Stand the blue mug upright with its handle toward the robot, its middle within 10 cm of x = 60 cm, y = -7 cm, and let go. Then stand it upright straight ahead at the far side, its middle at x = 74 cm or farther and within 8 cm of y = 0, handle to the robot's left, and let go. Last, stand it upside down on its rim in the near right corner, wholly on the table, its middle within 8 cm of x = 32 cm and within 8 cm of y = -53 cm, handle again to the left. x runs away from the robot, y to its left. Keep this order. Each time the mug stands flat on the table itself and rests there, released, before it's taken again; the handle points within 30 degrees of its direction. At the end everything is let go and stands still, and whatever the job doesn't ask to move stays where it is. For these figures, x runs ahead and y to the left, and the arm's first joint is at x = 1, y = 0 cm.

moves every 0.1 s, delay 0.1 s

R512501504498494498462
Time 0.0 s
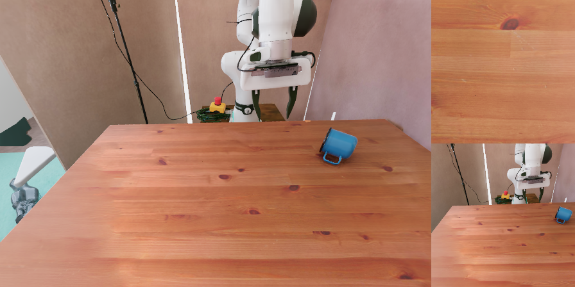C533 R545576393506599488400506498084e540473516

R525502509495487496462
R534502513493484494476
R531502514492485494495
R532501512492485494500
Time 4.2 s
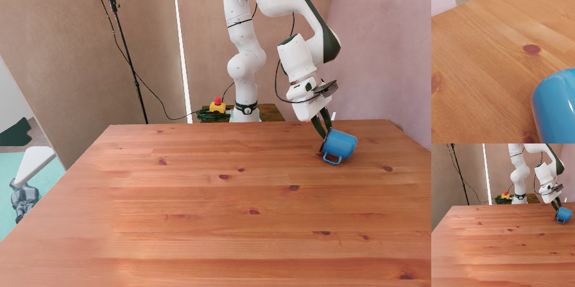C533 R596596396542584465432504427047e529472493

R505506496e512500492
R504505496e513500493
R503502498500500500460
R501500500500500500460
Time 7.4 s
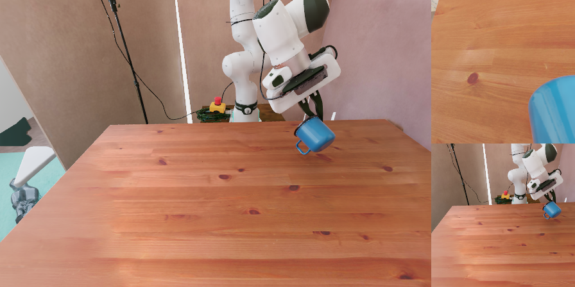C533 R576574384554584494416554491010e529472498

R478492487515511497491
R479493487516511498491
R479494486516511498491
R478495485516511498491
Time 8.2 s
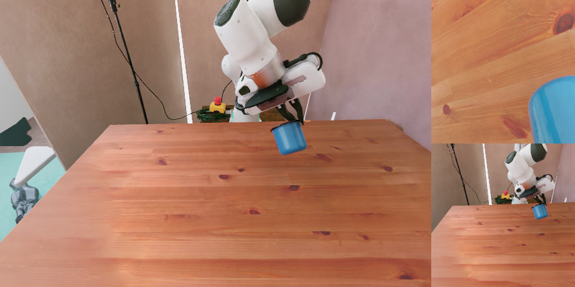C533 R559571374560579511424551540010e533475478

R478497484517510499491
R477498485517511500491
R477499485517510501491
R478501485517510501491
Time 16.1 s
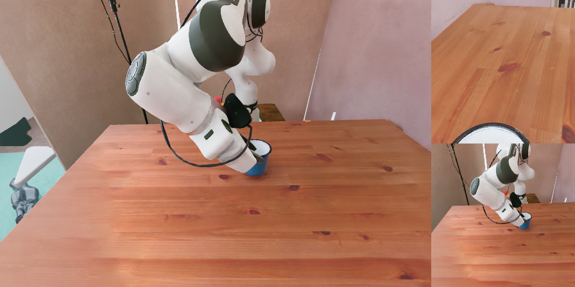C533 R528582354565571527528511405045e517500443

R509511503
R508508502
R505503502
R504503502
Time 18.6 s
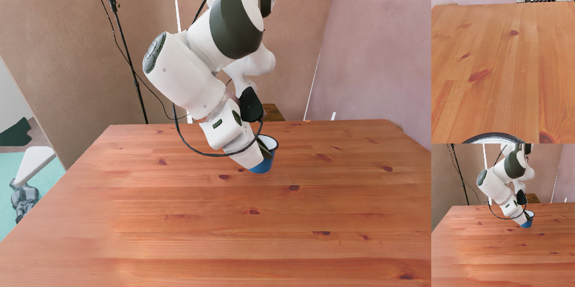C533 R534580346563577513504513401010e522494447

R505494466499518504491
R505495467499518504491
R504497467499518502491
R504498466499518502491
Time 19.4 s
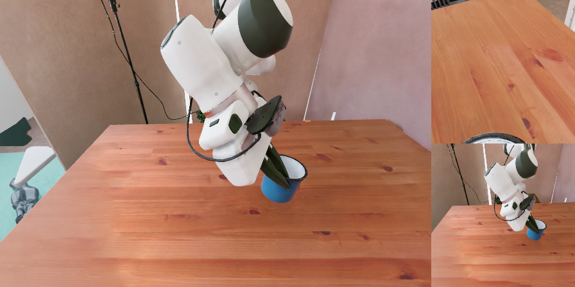C533 R536577320556580481456510411010e526494446

R503499468498518498491
R504499469498517497491
R502502472497517496491
R501503476497516496491
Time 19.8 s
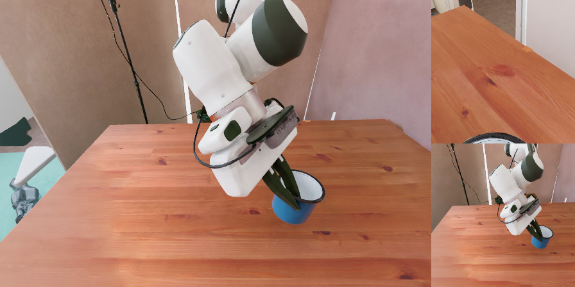C533 R537578307552578464435509425010e528496443

R502502487498510497491
R502504492498509496491
R499506493498511495491
R499509494498511496491
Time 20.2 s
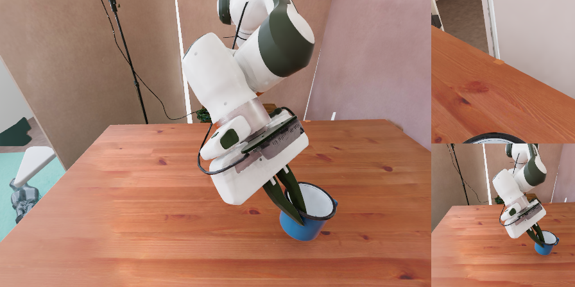C533 R536580300548573452422511439010e530497442

R502507497499506498491
R502503498
R501505499
R501507499
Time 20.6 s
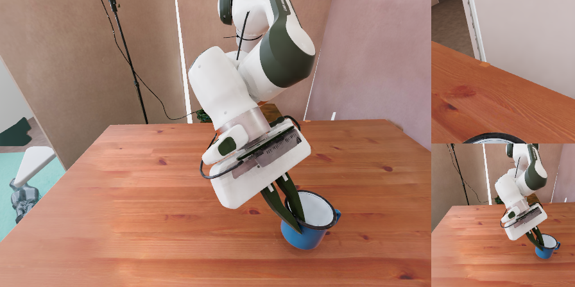C533 R536583300546573449419512443010e530497442

R501506498499501499491
R501503499
hold
R501498500
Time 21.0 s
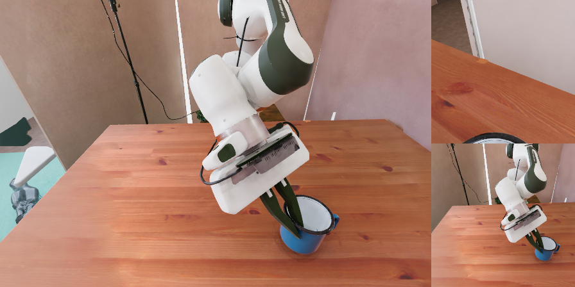C533 R536586300546572449418512443010e530498441

R501497499
R502497499
R501499500
hold
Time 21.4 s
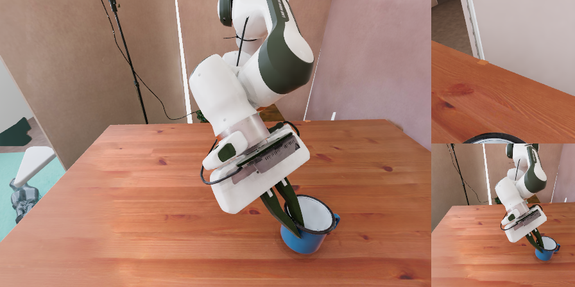C533 R537585299547572448419512443010e530498441

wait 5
R500503500
R500506500
R500506500
R500506499
R500507499
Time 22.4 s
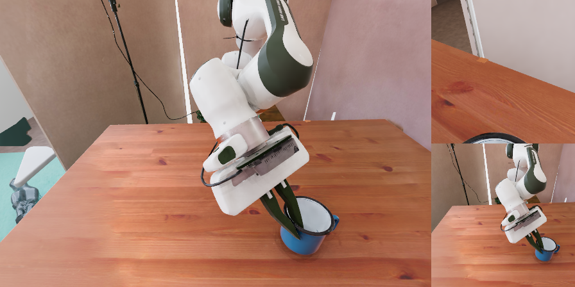C533 R537587300547572448418512444010e530499441

R500500500
hold
hold
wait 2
R500500500500500500537
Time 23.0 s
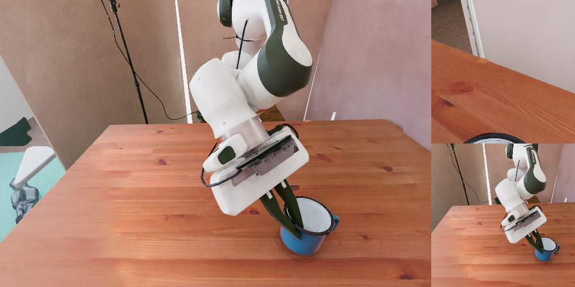C533 R537587300547572448418512443010e530499441

R500500500500500500537
R500501500500500500528
R500502500500500500509
hold
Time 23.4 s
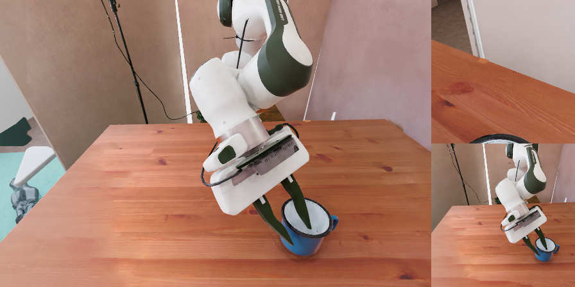C533 R537587300547572448418512443045e530498442

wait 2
R493489508
R485477516
R483476520
R487486517
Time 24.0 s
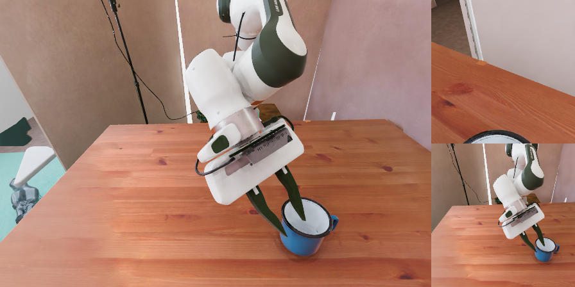C533 R532579304547571447418512444045e529495445

R493499510
R495499508
R494494507499501500500
R495495507
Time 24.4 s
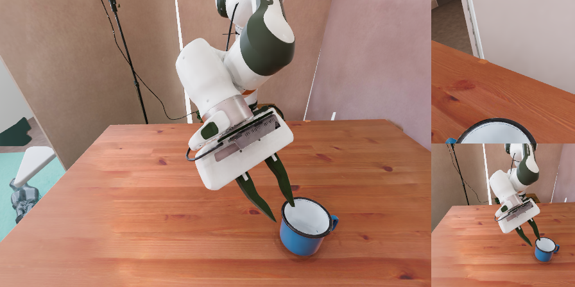C533 R529579307546571448418512444045e528492448

R496497506
R496497506
R495495506
R497497506
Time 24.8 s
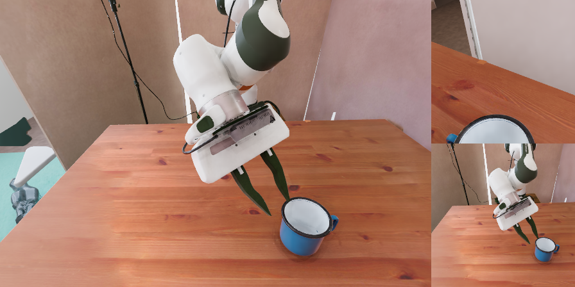C533 R527577309546571447418511444045e528490450

R499499503
hold
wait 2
R506508491500502500500
R511515484500504500500
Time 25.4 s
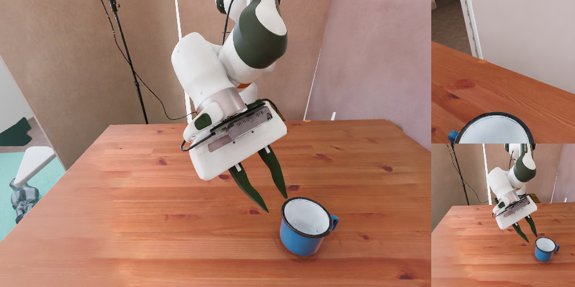C533 R527577309546571447418512445045e528491449

R513518480500505500500
R510514485
R505507490
R503507492
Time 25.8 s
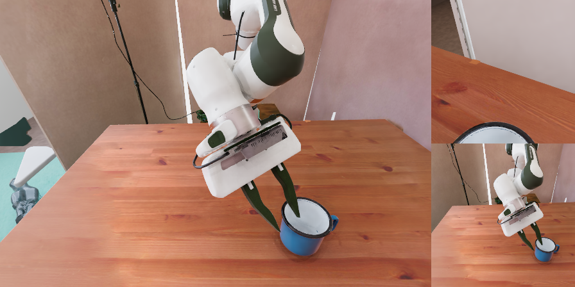C533 R532583303543571445415512448045e530495445

R505508493
R503505494
R503503495
R502504495
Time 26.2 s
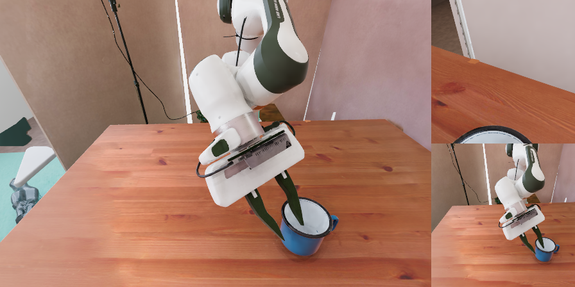C533 R533586301544571445415512448045e530496443

R503506495
R503506494
R503503495
R501501497500501500460
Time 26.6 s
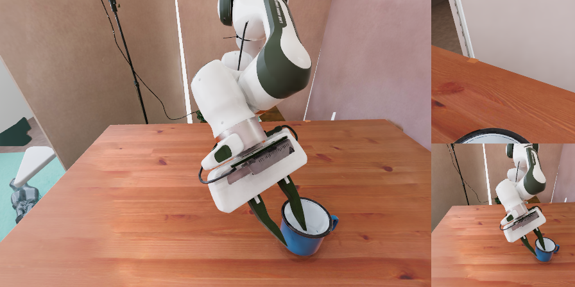C533 R535588299544571445415512448045e530498441

R500500499500501500460
R500500500500500500468
R500500500500500500488
R500501500500500500490
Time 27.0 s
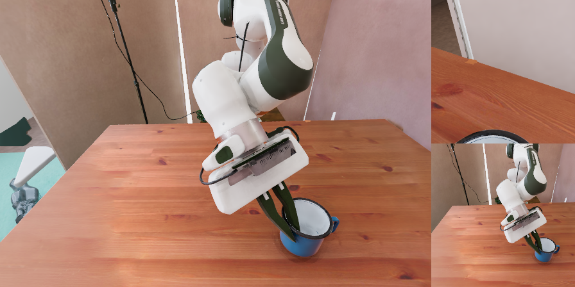C533 R535588299543571445415512449010e530498441

R500501500500500500490
R500501500500500500490
R500501500
R500501500
R499500500
hold
R496483503501500501490
R493466507503500502490
R486463515509500505490
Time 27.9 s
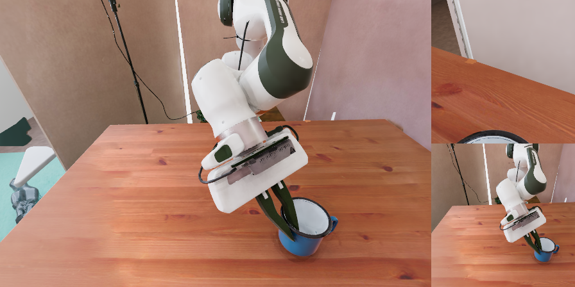C533 R533583300542572446415511449009e530497443

R482474521515501508491
R476493524516502510491
R475494523514501509491
R479492521510501506491
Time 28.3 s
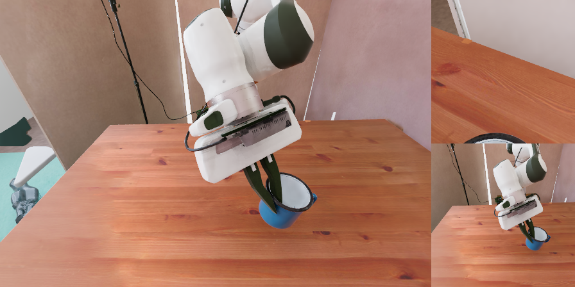C533 R524577309532586461413511451009e531493447

R477493522510501506491
R477496522510501507491
R476497525511501507491
R475495525510502507491
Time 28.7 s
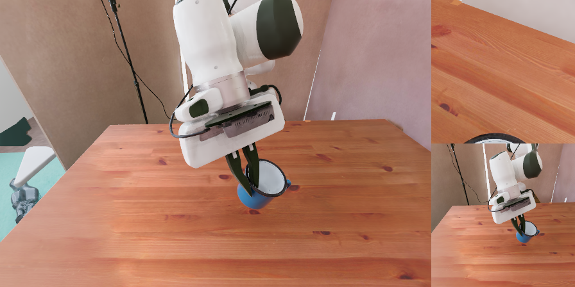C533 R514577318524593474412510454009e531491449

R474496526511502507491
R475497525511501507491
R475497524511501507491
R474497525510501507491
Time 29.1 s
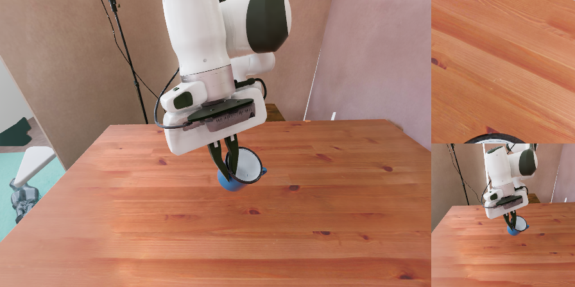C533 R505577328516598487411508456009e530490450

R474499525510501507491
R474498525510502507491
R474497525511502508491
R474498525511501508491
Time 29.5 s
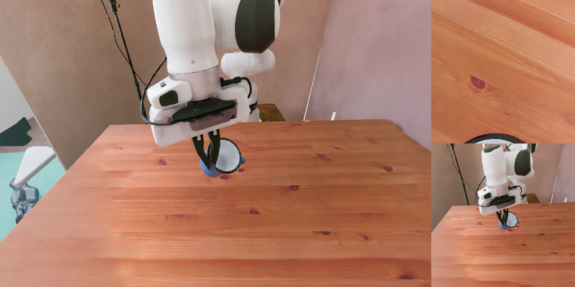C533 R494577339506600501409506458009e529490450

R474499525510501508491
R473499525510502508491
R474498526510502508491
R474499525510501508491
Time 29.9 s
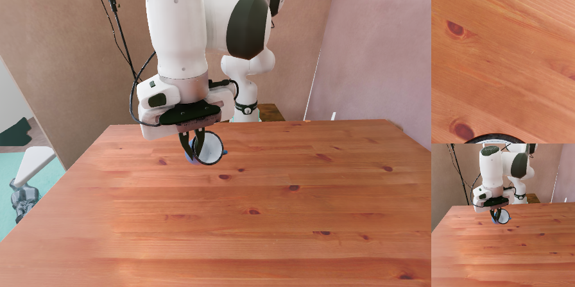C533 R483578349495599516408502460009e529491449

R473500525510501508491
R473500525510501508491
R474501525510501508491
R475502525510501508491
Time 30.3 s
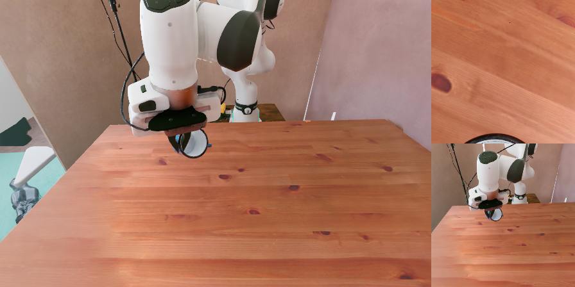C533 R471580361484593532408498460009e528493447

R477502523510502508491
R477506521511502510491
R479508519512501510491
R486507513509500508491
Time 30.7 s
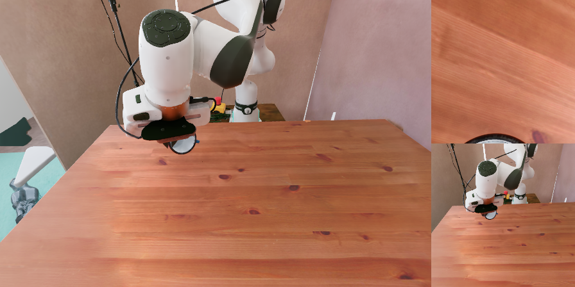C533 R463583370476586545408494461009e528495445

R491507507506501506491
R493505506505501505491
R493508506505501505491e498508493
R494508504504501504491
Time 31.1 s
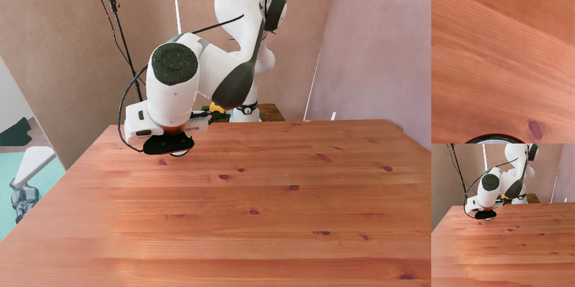C533 R459588373470579553408491461009e529499441

R496501502502500503491
R498500501
R499502500
R500505500
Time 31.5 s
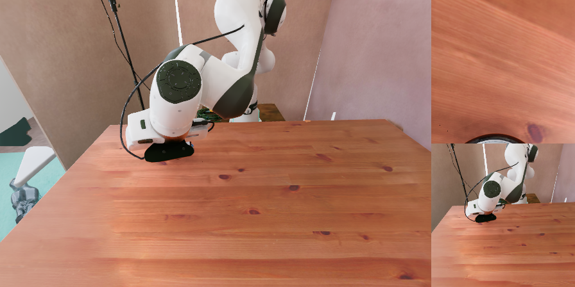C533 R458591374467576556409490460009e529501439

R498504500
R499503500
R499502500
hold
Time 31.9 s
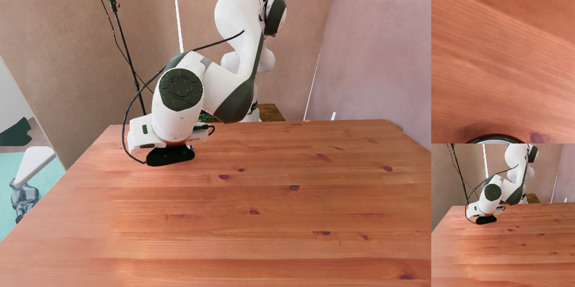C533 R458593374467576556409490460009e529501439

R499498499
R500497499
R500497499
R500497499
R499497499
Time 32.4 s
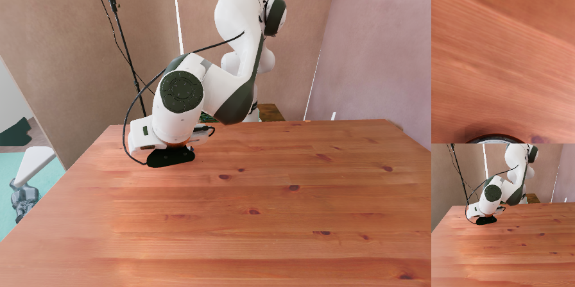C533 R458594374467576556409489460009e529502438

R499497500
R500498501
hold
hold
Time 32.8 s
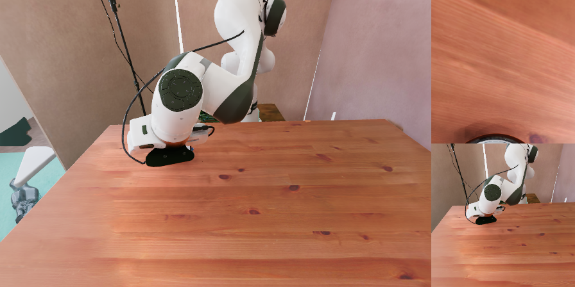C533 R458593374467576556409489461009e529502438

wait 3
R500503500
R500506500
R499506500
R499507499
R499507499
R499507499
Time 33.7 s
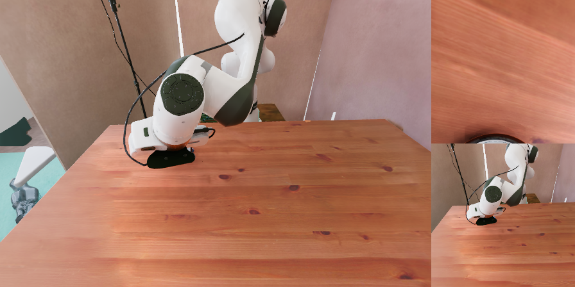C533 R458595375467576556409489460009e529502438

R500508499
R500500500
hold
hold
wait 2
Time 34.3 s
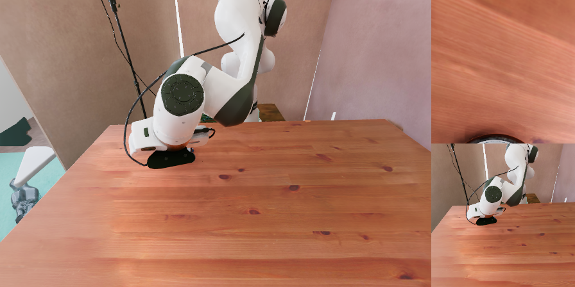C533 R458595375467576556409489460009e529502438

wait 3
R500500500500500500538
R500500500500500500538
R500500500500500500529
R500500500500500500509
hold
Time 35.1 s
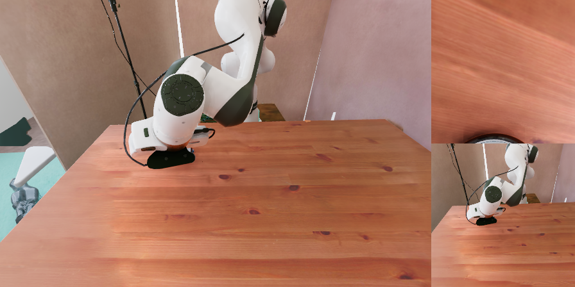C533 R458595375467576556409489460045e529502438

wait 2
R505489491
R510477483
R513462481498500498500
R510457486496499496500
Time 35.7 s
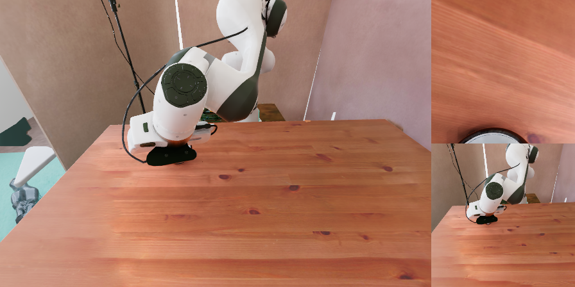C533 R460589370467577555409489460045e529501439

R502465497491499492500
R500475505487499489500
R498487510485498488538
R497491512485497489538
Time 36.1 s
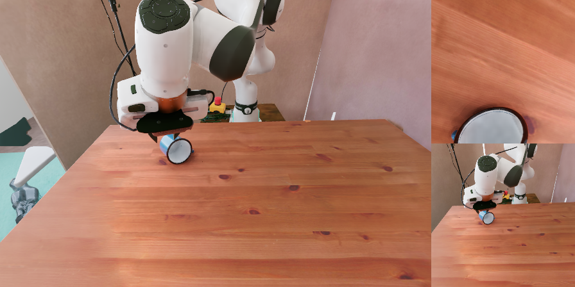C533 R461574369478589540408495460059e527492448

R498494513485497489525
R497496514485498489506
R496499516485498489500
R495500517484497490500
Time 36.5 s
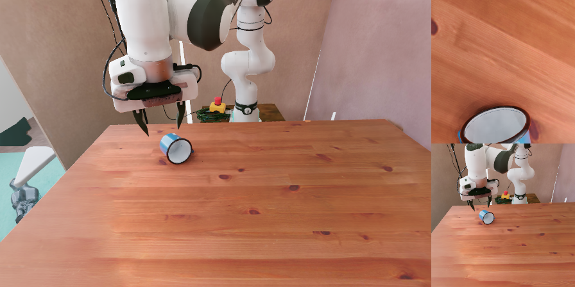C533 R459571375492598519409500458083e525482464

R495504518484497490500
R495505520484498490500
R494507520485498490500
R494508519484497490500
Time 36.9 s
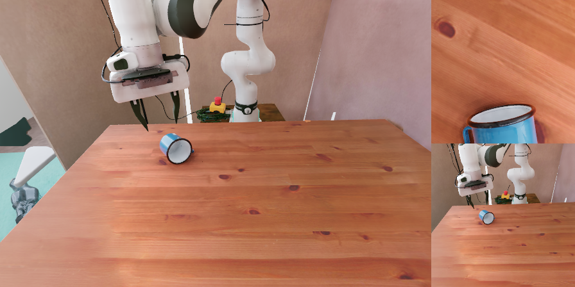C533 R457573383506600496411503454083e523476478

R494510519484497490500
R494510519484497490500
R495511518484497491500
R495511516483498491500
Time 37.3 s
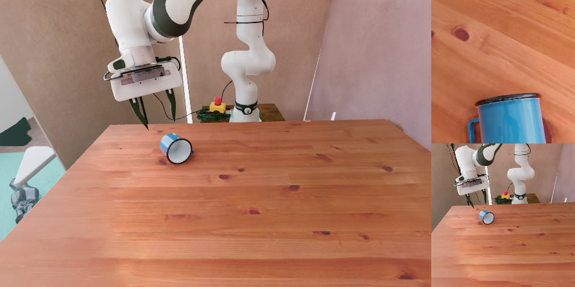C533 R454576391520595474414505450083e522474486

R495512516483498491500
R495512516483498491500
R496511513484498491500
R497511509486498492500
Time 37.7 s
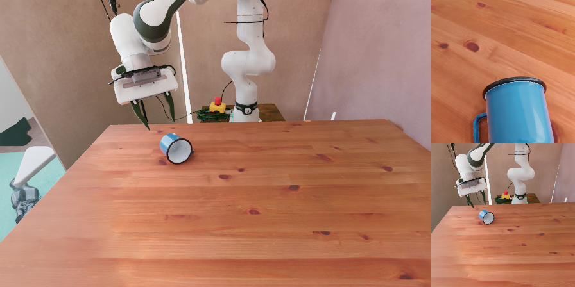C533 R452580397531584456415504447083e520474488

R498508505490498495500
R499506503491498495500
R500504502490499495500
R498506505490499495500
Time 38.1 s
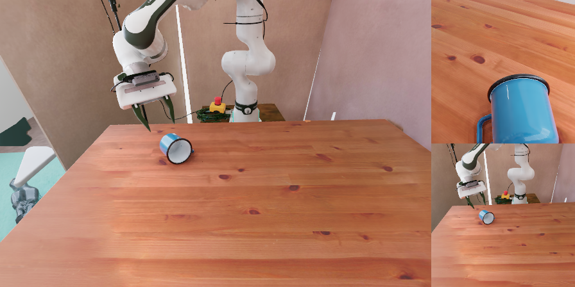C533 R452583400539573444417503445083e518476485

R498505503494499497500
R501504499494499497500
R501505498491499496500
R501508501490499494500
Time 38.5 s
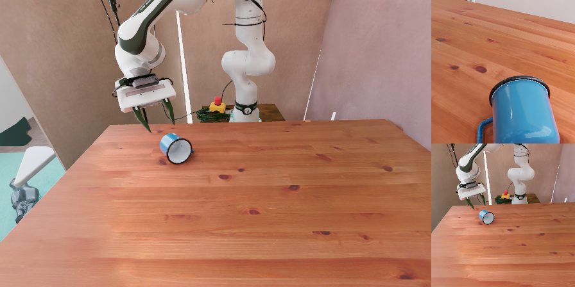C533 R452585400544563436417501444083e515477481

R499507502493499496500
R499502498497499499500
R500499497
hold
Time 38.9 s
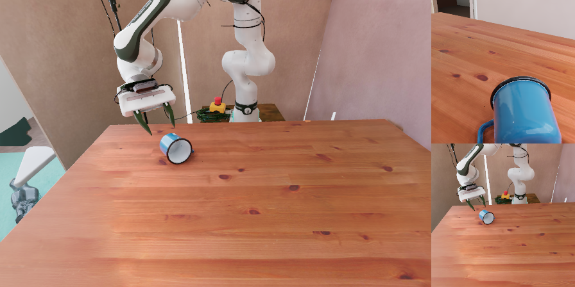C533 R451587401547557432418500443083e512480476

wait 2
R507506488500498500500
R513513478500497500500
R510513481
R506512485501499500500
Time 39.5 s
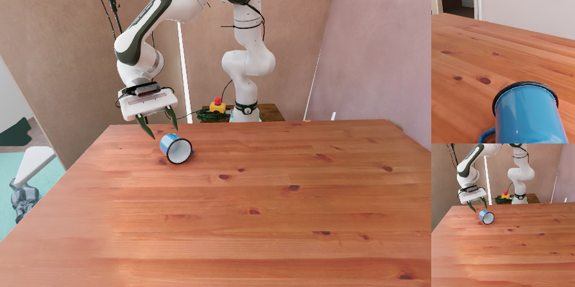C533 R456591394549557434420501440083e512480474

R506505489
R509507485500498500500
R505508490
R502506493
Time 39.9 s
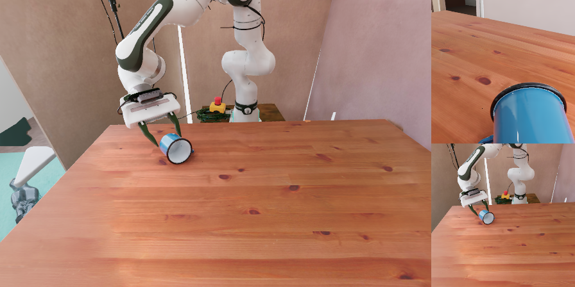C533 R458593390550557435421501439083e512482471

R503504495
R506505493
R505506493
R501503496
